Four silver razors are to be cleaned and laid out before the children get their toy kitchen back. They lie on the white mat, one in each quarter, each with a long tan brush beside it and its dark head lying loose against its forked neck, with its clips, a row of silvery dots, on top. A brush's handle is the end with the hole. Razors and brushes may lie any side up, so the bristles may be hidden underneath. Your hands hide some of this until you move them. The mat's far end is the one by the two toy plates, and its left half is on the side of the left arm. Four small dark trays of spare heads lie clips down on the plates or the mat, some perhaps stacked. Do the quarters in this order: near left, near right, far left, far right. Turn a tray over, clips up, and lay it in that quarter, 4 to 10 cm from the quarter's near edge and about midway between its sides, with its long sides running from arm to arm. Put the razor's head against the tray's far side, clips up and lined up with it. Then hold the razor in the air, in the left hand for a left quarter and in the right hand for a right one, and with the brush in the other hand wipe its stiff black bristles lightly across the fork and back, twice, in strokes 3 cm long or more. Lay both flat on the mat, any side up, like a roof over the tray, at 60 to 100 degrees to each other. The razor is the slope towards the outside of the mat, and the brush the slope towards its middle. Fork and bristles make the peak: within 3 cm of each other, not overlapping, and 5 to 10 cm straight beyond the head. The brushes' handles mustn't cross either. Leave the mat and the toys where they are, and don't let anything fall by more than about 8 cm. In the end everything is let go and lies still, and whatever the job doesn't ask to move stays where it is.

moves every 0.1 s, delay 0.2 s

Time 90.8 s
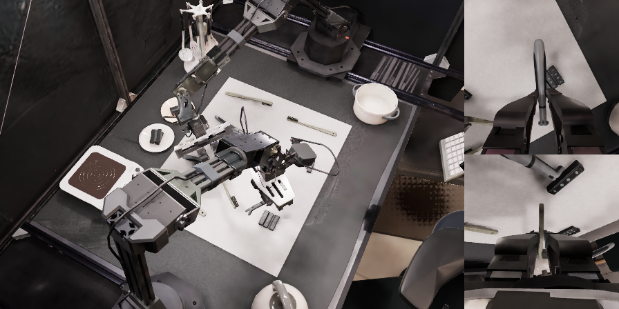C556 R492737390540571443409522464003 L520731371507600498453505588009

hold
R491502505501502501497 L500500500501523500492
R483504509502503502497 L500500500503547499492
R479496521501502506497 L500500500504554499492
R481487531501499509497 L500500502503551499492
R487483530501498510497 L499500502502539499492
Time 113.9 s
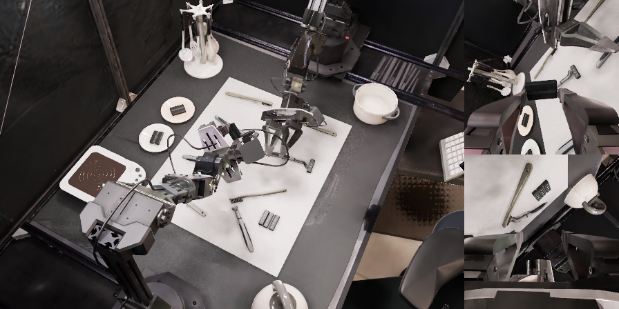C556 R525724398478546414444566550043 L502716410527535589453424545041

R503514513498500499500 L527513480508501492490
R502514512498500499500 L527518482506502492490
R503513511498500499500 L528522483505502492490
R502512511498500498500 L527523483505502494490
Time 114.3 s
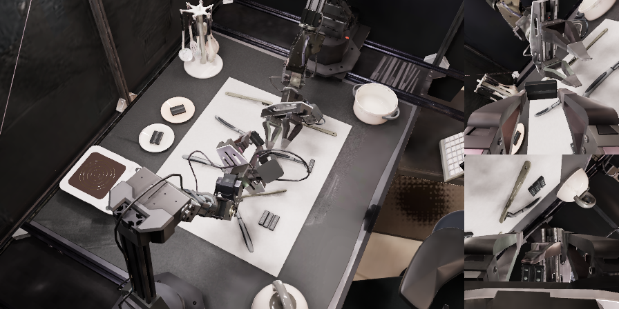C556 R526723401478539410442568544043 L514716405532518593443425535041

R502512511497500499500 L524526491502502496490
R503511512496501499500 L517528499499501497490
R504512512497501499500 L512526503498500498490
R503514512497500500500 L506519501
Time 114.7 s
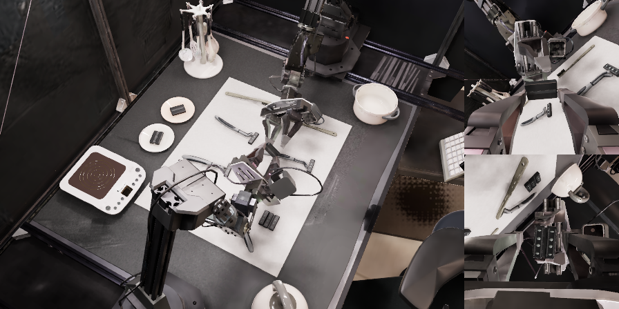C556 R526722403478532408440570538043 L523722401536512593439428533041

R503517512497500501500 L503513499
R501519506 L500510498
R501519501502500499500 L499509498
R500518498503500499500 L500509498
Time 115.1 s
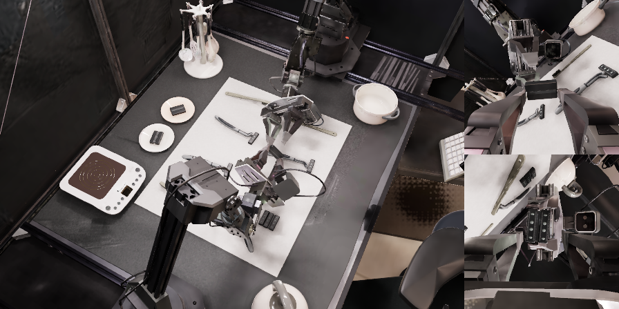C556 R526722404477525406438571533043 L525725402535511593438429532041

R500514496 L500509498
R500513495 L500506498
R501513495 L500504498
R501513494502499498500 L500502499
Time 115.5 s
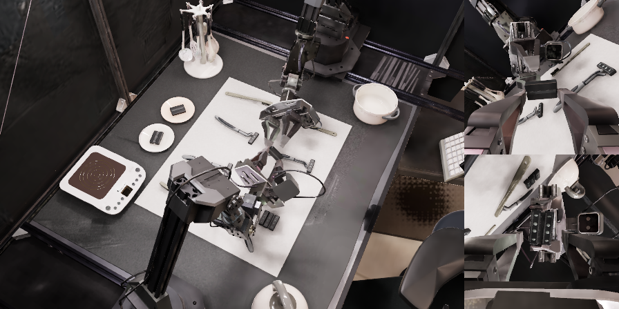C556 R525724403477526406438570535043 L525726402535512593438429533041

R502512494 L499502499
R503512497
R504512500
R505511500
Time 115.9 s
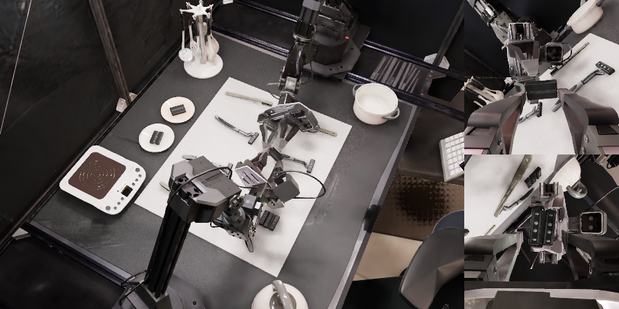C556 R524725401477526406438570535043 L525727402535513593438429533040

R505511500
R505510500
R505508500
R503505501
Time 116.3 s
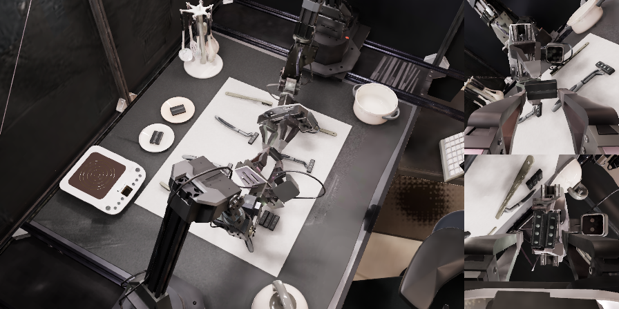C556 R524727401477527406438570535043 L525727402535513593438429533040

R501502501
R500501501
R500502501
hold
